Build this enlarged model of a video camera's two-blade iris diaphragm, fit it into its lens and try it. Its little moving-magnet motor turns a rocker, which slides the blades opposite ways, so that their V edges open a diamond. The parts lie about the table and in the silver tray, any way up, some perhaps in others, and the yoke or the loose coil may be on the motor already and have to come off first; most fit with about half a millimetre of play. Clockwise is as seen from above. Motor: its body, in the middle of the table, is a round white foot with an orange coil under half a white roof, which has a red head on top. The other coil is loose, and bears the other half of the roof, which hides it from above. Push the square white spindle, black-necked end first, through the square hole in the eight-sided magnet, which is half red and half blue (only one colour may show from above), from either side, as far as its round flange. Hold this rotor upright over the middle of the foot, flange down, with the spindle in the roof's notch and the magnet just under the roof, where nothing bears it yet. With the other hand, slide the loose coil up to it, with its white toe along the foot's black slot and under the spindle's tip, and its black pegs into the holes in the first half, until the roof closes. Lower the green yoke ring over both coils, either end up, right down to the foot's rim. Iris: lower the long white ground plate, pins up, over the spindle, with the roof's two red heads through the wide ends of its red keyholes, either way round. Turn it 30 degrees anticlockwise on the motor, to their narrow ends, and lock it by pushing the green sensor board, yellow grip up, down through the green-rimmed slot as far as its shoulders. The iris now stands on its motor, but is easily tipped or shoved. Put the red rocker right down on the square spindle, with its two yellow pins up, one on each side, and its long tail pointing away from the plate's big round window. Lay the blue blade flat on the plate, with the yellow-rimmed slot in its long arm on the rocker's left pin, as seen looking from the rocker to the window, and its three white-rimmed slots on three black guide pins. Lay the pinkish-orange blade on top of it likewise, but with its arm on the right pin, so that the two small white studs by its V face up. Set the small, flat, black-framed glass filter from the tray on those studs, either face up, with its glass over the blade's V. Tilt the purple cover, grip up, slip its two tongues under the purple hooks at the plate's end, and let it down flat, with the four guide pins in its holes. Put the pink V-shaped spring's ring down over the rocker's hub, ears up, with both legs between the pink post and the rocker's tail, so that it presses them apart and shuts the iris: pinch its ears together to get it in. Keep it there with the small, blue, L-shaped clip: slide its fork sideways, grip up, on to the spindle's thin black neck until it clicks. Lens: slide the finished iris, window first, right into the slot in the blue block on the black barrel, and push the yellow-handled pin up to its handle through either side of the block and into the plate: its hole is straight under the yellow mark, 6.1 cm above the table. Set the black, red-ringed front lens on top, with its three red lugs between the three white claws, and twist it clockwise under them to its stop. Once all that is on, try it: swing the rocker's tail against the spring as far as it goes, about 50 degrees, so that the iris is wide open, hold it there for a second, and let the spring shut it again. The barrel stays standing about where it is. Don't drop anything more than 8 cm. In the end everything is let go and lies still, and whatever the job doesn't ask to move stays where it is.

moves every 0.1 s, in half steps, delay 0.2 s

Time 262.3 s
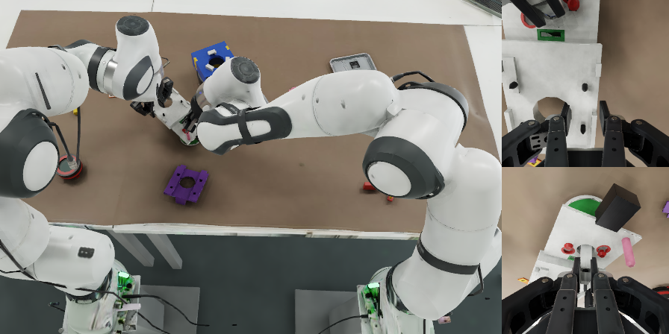C564 R458741402451586518467501406014e570636327 L434746413495600505433500426036e408620312

R497522497 L482486470501474499500
R497522497 L483486469501474499500
R497520497 L483486469501472499500
R497520497 L483484466501472499500
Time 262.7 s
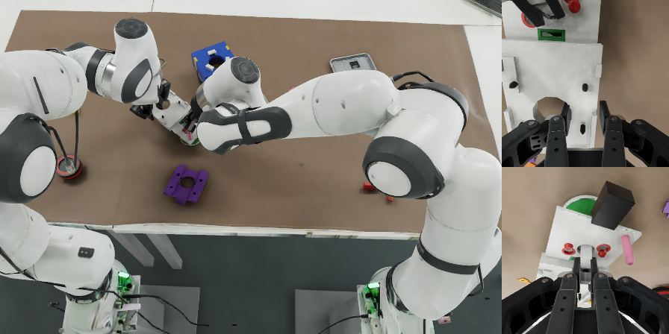C564 R458741402451586518467501406013e570636327 L433746411494600504441500419036e408620310

R497520497 L483484466501472499500
R497522497 L485484465501472499500
R499522499 L486484472501478499500
R499520499 L487484476501484499500
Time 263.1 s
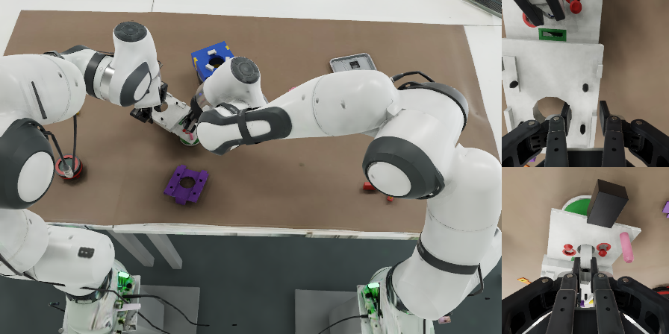C564 R458741402451586518467501406013e570636327 L432746408494600504449500414036e408619307

R499520499 L490486482501488499500
R499520499 L490486484500490497500
R499522499 L492486486500492497500
R499520499 L490484487500492497500
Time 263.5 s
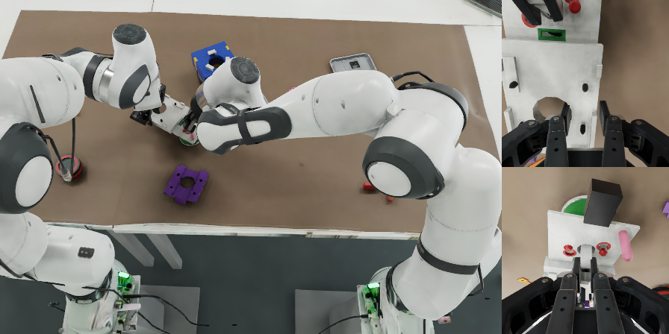C564 R458741402451586518467501406013e570636327 L432746406493600504453500411036e408619306

R499520499 L490486487500494500500
R499522499 L492488489
R499522499 L493490493
R500520500 L494494497
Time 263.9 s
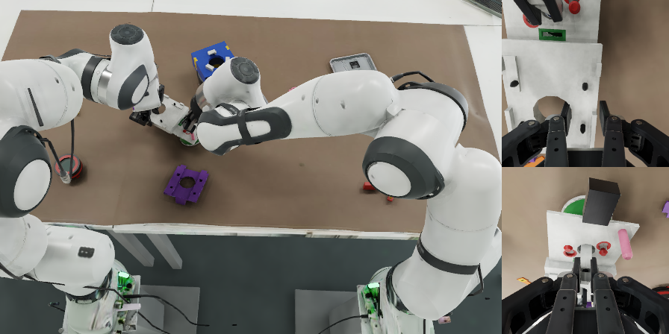C564 R457741401451586518467501405013e570636327 L432745405494600504456501410036e408619304

R500520500 L496496501
R500520500 L497500503
R500520500 L499502504
R500520500 L499502504
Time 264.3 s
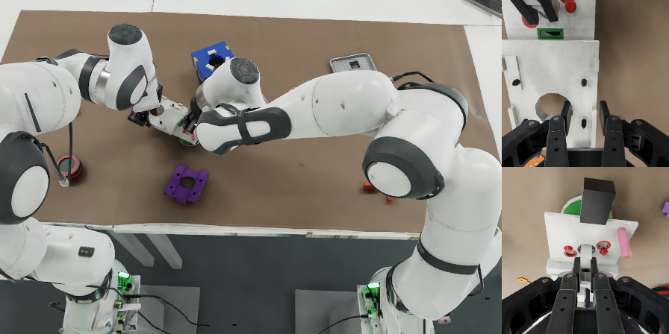C564 R457741401451586518467501405013e570636327 L431744404494600504457501410036e408619302

R500520500 L500502506
R500520500 L500502506
R500520500 L500502506
R500520500 L500502506
R500520500 L500502506
R500520500 L500502506
R500514500 L500502503
R500508500 L501500501
R500502500500500500490 L501500499
R500500500
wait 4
R500500500500500500514 L501500499500500500512
R500500500500500500512 L501500499500500500512
R500500500500500500512 L501500499500500500512
R496494501 L504500501
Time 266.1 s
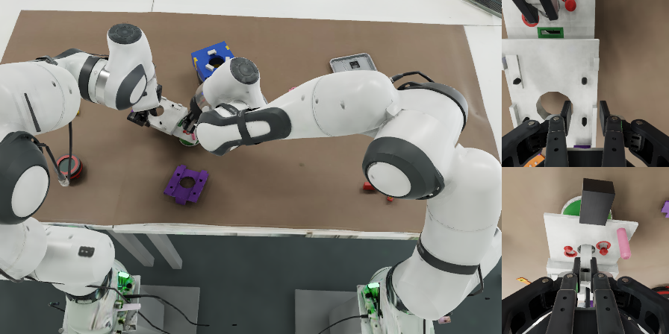C564 R458741401452586518467501405017e570636327 L430744404493600504457500410042e408619302

R487484504 L506500500
R487484504 L506500500
R487484504 L506500500
R487484504 L506500500
R490486504 L506500500
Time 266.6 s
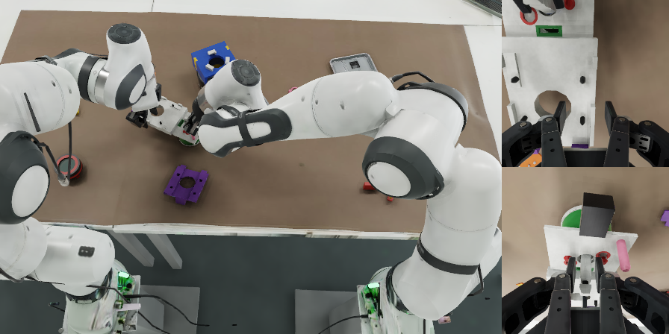C564 R459743401452586517467501405025e570636327 L430744404493600503457500410048e408619302

R493490504 L504500501
R497496503
hold
hold
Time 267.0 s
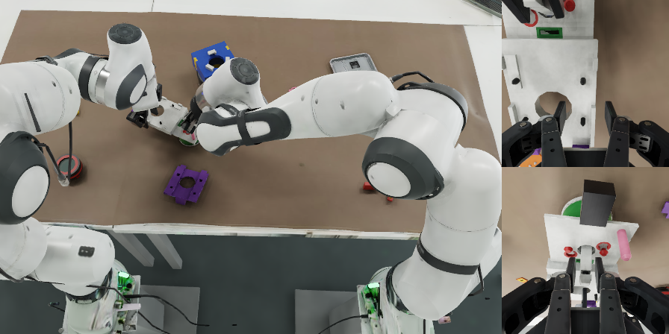C564 R457741401451585518468501405025e570636327 L430744404493600503457500410048e408619302

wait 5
R507492496 L500488500
R513482496 L500476500
R524462490 L501452499
R535444487 L501432493
R554438486499498496500 L500416486500494500500
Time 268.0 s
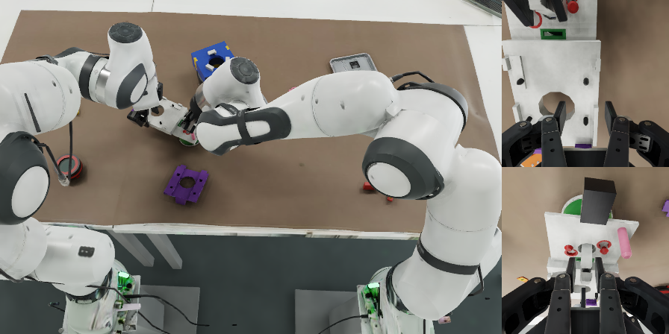C564 R457740402451585518467501406025e570635326 L431743405494600504457501410048e408619302

R572438485499496493500 L499408482499488499500
R593456495500494489500 L486414475499478496500
R607472503501492487500 L472422469499468493500
R609486507501492487500 L463436466499464493500
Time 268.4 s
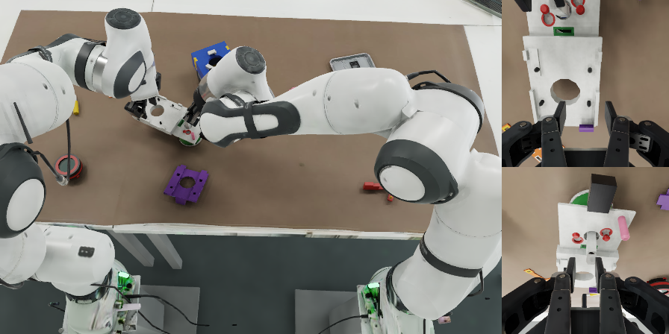C564 R461732402452586518468501405025e574632323 L431732406492600505459501409048e407618297

R610496512500490489500 L453446465499462493500
R607500512500490489500 L446452463499462493500
R607500514500490486500 L442456462499460493500
R581498504500494489500 L455468466499470493500
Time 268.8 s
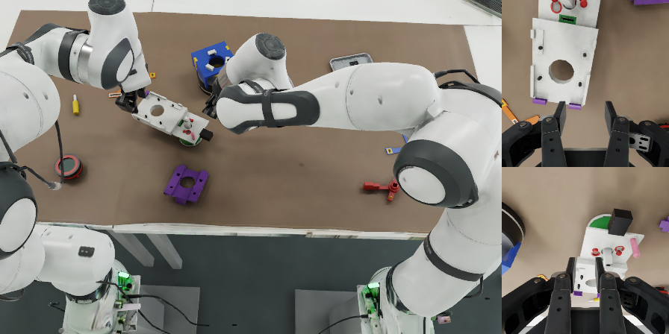C564 R475730406455588516472503404025e580628320 L426723403493600504473502404048e406618289

R582498506500494489500 L455470463499470493500
R588500509500492489500 L452472460499466493500
R603502516501490487500 L445470456499462493500
R585500512501494490500 L458476460499470493500
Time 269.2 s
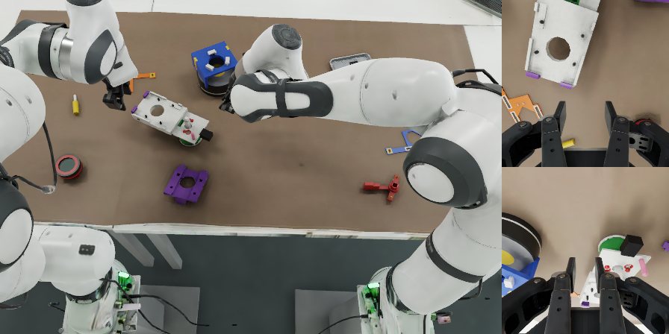C564 R486730409459590515475504403025e584626319 L419718401494600503488502401048e406619284

R588500512501494490500 L456476459499470493500
R590502512500492489500 L452476457499468493500
R600502516500490489500 L445472456499464493500
R583500510500494489500 L458478460500470492500
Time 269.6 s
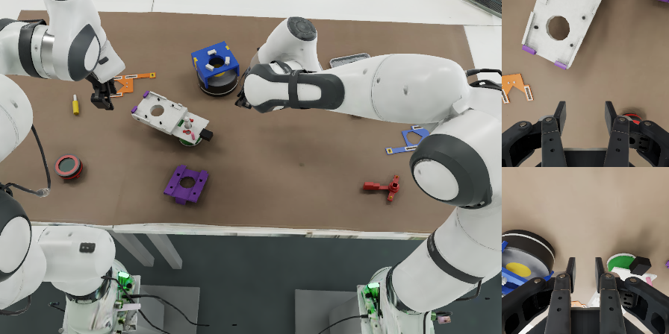C564 R497731414462592514479506402025e587625319 L411714399494600502503502400048e406620280

R585500512500494489500 L458478460500470492500
R588502512500492489500 L455476457500468492500
R600504516501490487500 L449474455499462493500
R585502512501494487500 L462480462500470494500
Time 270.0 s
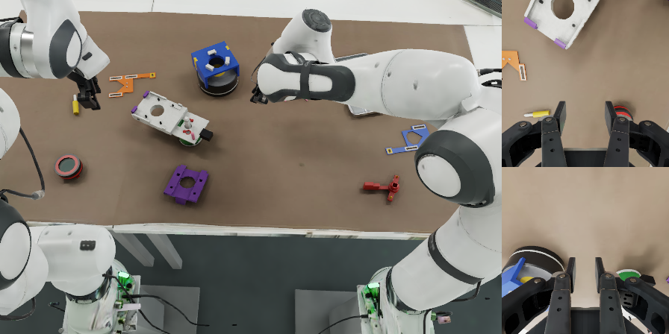C564 R508732418465593512482506402025e589625319 L403710396496600502517502401048e406620277

R589502513501494487500 L462478462500470494500
R592504513500492486500 L462476462499470493500
R603504519501490484500 L455474460499466493500
R586502513500492486500 L466478466499474493500
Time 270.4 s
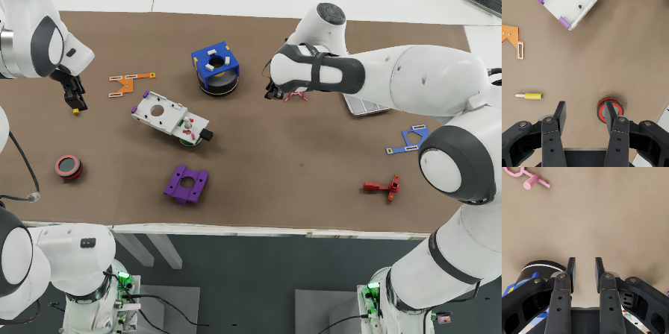C564 R518733422468594511486506401025e591624320 L396707393496600501531502405048e407621273

R589502516501492484500 L470476470500476494500
R590502517501490484500 L475476472500476494500
R599502523500488483500 L473474473500476494500
R581500519500492486500 L479478476500480494500
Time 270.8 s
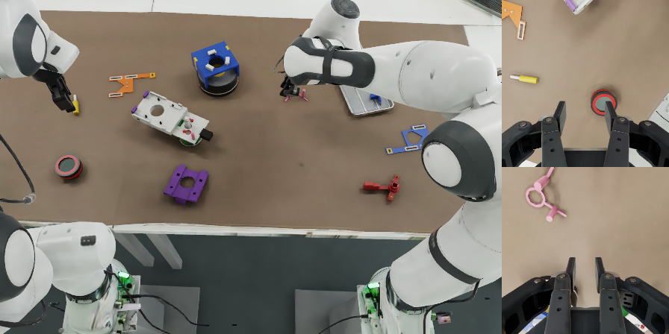C564 R529734425471595509489507401025e593624320 L390704390497600500542501409048e408622271

R583500521500492486500 L489484480500486494500
R588502526500490486500 L499490482499492496500
R597504530499490484500 L504492484499494496500
R579504526500492486500 L504494484499496496500
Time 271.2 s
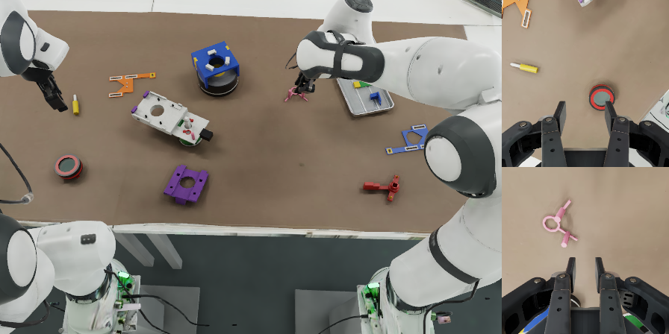C564 R540735429475597508494507400025e595624321 L386702388498600501549501413048e408622270

R581508530500492486500 L506494486499496496500
R583512533499490484500 L504494487
R593516537497488483500 L504494490
R576516534497492486500 L503496494
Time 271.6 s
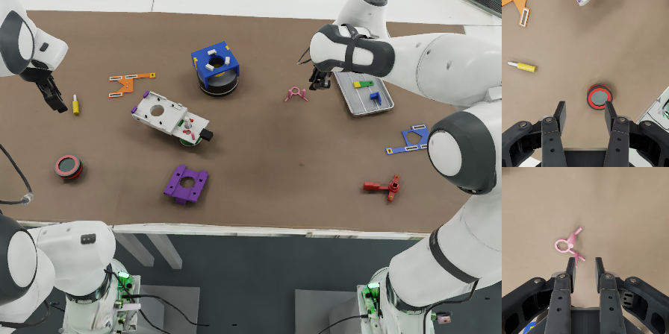C564 R551735432479597508497507400025e596624322 L386702387499600500550500414048e409622270

R579518537497492486500
R583520538497490486500
R595520541497490483500 L501504501
R578516536497492486500 L501504501
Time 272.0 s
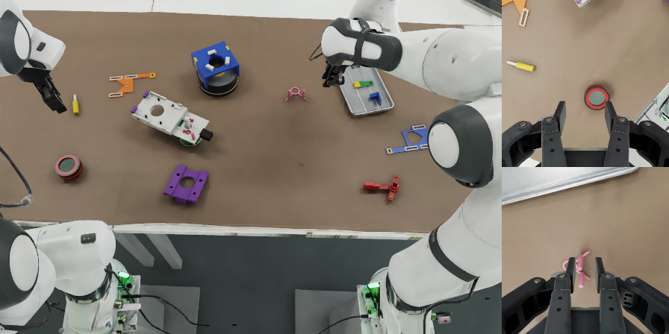C564 R562736436482598506502507400025e598625324 L387701386500600500551500414048e409623269

R581518536497492486500 L500504500
R585520537496490484500 L500504500
R596522540497488483500 L499504501
R579518534497492486500 L499504501
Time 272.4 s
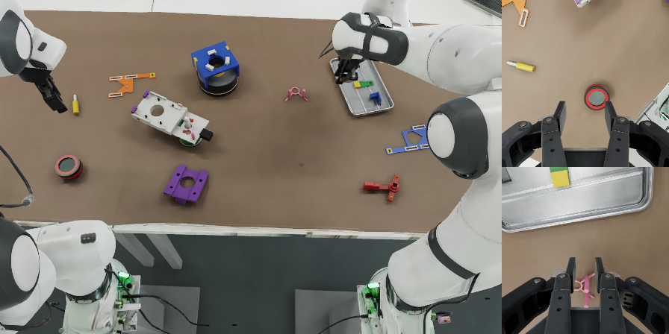C564 R572738440486599505505506400025e599627328 L387701386500600500551500414048e409623269

R582522534497492486500 L499504501
R586524536496490484500
R590526537494490483500
R573522531496492484500
